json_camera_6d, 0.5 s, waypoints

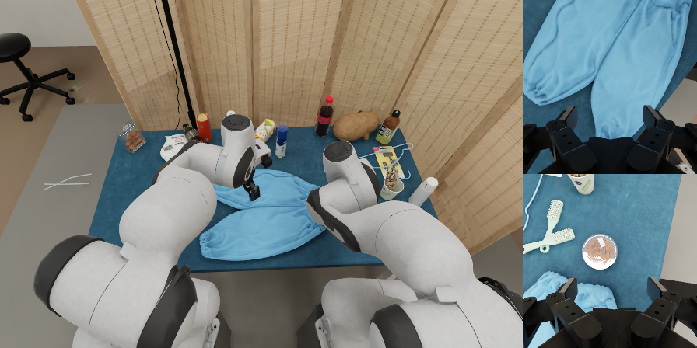R 288 92 1008, 30 46 84, 29 79 -54, 85. L -53 51 1004, 2 54 84, 58 68 -45, 79. Camera 1102, 1 -57 -82
{"right": {"position": [0.288, 0.092, 1.008], "rotation": [0.907, -0.407, -0.107, 0.292, 0.792, -0.536], "gripper": 0.085}, "left": {"position": [-0.053, 0.051, 1.004], "rotation": [0.815, -0.496, 0.299, 0.579, 0.678, -0.454], "gripper": 0.079}}

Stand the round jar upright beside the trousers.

{"right": {"position": [0.300, 0.147, 1.102], "rotation": [0.620, -0.728, -0.292, 0.574, 0.675, -0.464], "gripper": 0.085}, "left": {"position": [0.126, 0.043, 1.102], "rotation": [0.282, -0.826, 0.489, 0.959, 0.227, -0.169], "gripper": 0.074}}
